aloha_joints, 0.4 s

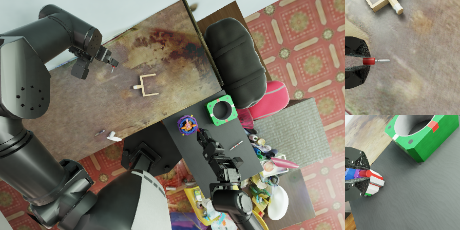R joints 97 -123 -83 -132 155 -38 -30, 389 -42 87, 18 54 -82, -90 -26 -36, 14. L joints 45 143 -18 -79 -33 -43 18, 353 522 54, -4 -9 -99, -26 96 -8, 13. Camera 416 173 819, -8 -7 -99, 66 -75 0
[0.794, 2.489, -0.316, -1.386, -0.568, -0.744, 0.314, 0.14, 1.690, -2.138, -1.440, -2.302, 2.699, -0.657, -0.515, 0.15]

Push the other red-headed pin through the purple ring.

[0.762, 2.493, -0.301, -1.416, -0.510, -0.742, 0.293, 0.00, 1.690, -2.138, -1.440, -2.302, 2.699, -0.657, -0.515, 0.00]
